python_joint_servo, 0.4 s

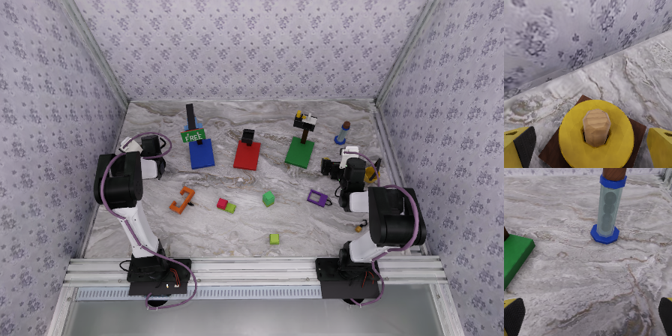R joints -3 88 21 41 2 -1, 379 -331 70, 89 -9 -45, -8 -100 4, 93. L joints 5 112 49 22 -45 -32, 413 475 41, 44 76 -47, 86 -51 -1, 78. Camera -169 -1 957, 50 0 -86, 0 -100 -1
right.servo_j([-0.053, 1.540, 0.359, 0.721, 0.039, -0.017])
right.gripper.move(0.093)
left.servo_j([0.084, 1.961, 0.855, 0.384, -0.777, -0.550])
left.gripper.move(0.078)

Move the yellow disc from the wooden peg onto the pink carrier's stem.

left.servo_j([0.103, 1.992, 0.870, 0.431, -0.757, -0.529])
